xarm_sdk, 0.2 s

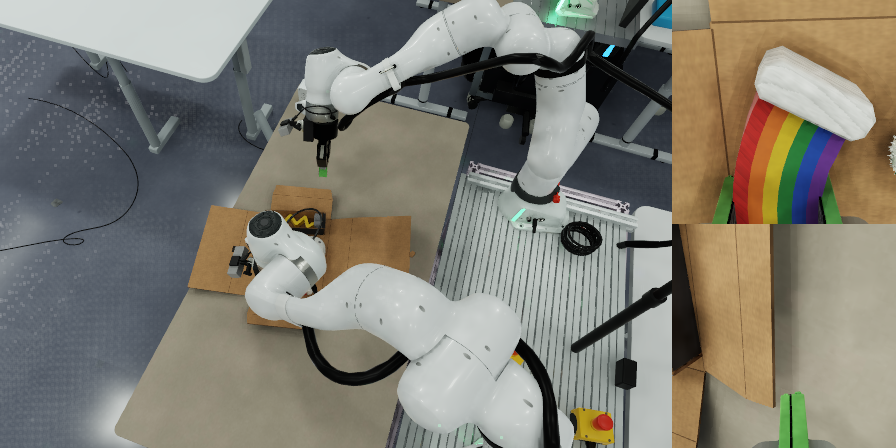R 607 -197 72, -10 41 -91, 20 -88 -42, 0. L 590 157 18, 0 0 -100, 22 -98 0, 41. Camera 305 570 1169, 16 -48 -86, -95 -32 0
right.set_servo_cartesian([606.8, -196.6, 72.4, -155.1, 0.2, 12.8])
right.set_gripper_position(0)
left.set_servo_cartesian([589.8, 156.6, 18.3, 179.9, 0.1, 12.7])
left.set_gripper_position(389)

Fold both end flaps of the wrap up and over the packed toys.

right.set_servo_cartesian([607.9, -196.2, 70.6, -155.2, 0.1, 12.8])
left.set_servo_cartesian([588.9, 156.1, 18.9, 179.9, 0.2, 13.0])
left.set_gripper_position(502)
